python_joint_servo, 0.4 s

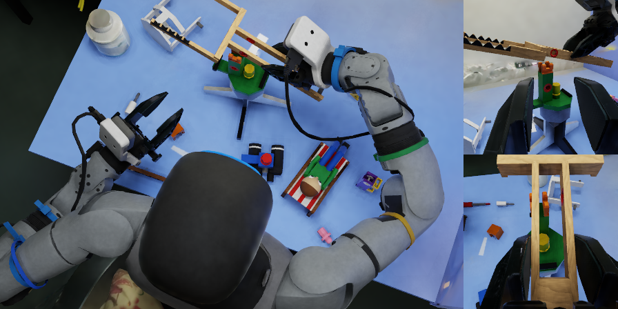R joints -74 -43 44 8 53 39 50, 321 28 219, 6 86 -51, 99 -9 -3, 33. L joints 55 49 10 -48 -38 -28 -7, 186 149 230, 89 -43 16, -44 -90 1, 32. Camera -14 -32 1008, 20 8 -98, 36 -93 0
right.servo_j([-1.299, -0.750, 0.760, 0.146, 0.918, 0.674, 0.881])
right.gripper.move(0.033)
left.servo_j([0.961, 0.863, 0.169, -0.843, -0.661, -0.495, -0.121])
left.gripper.move(0.032)

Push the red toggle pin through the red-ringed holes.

right.servo_j([-1.356, -0.688, 0.803, 0.196, 0.874, 0.644, 0.928])
right.gripper.move(0.000)
left.servo_j([0.973, 0.908, 0.152, -0.833, -0.656, -0.535, -0.083])
left.gripper.move(0.034)
